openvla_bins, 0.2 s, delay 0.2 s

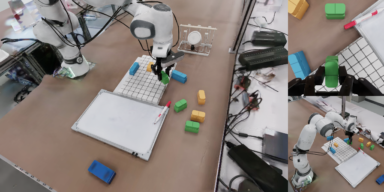R 110 -109 894, 11 64 76, -86 44 -25, 30. Camera 722, -11 -64 -76

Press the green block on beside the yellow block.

109 119 139 133 159 163 0
